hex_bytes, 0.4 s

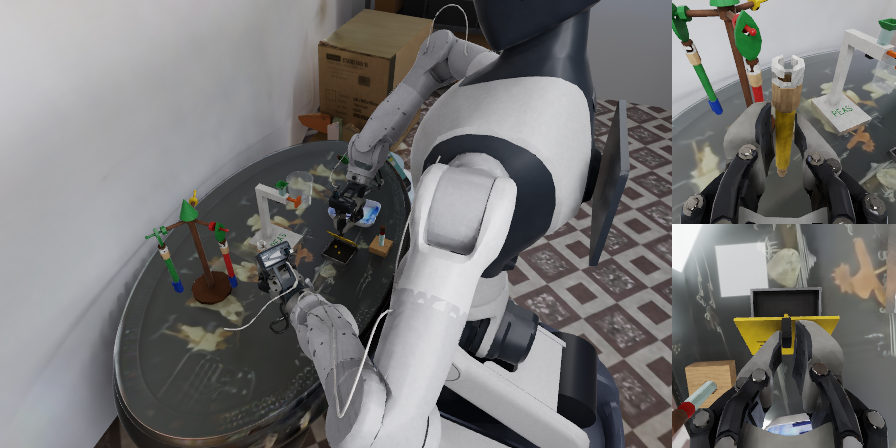R 19 870 886, -30 81 -50, -86 0 51, 7. L -163 721 636, -60 3 80, 80 0 60, 16. Camera 958, 0 69 72, 100 0 0

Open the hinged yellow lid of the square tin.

73D7FB7437EFB7A80EFFF800800800800800800FFF
